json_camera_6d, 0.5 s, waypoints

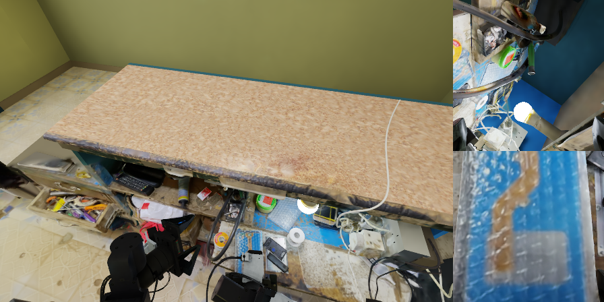R 71 387 648, 4 13 99, 100 2 -5, 97. L -91 222 565, 59 -28 76, -15 -96 -24, 92. Camera 733, 0 -67 -74
{"right": {"position": [0.071, 0.387, 0.648], "rotation": [0.029, -0.992, 0.126, 0.999, 0.023, -0.047], "gripper": 0.097}, "left": {"position": [-0.091, 0.222, 0.565], "rotation": [-0.797, -0.030, 0.603, -0.146, -0.960, -0.241], "gripper": 0.092}}

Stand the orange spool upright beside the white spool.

{"right": {"position": [0.046, 0.344, 0.623], "rotation": [0.077, -0.994, 0.083, 0.997, 0.079, 0.021], "gripper": 0.098}, "left": {"position": [-0.091, 0.222, 0.565], "rotation": [-0.797, -0.030, 0.603, -0.146, -0.960, -0.241], "gripper": 0.092}}
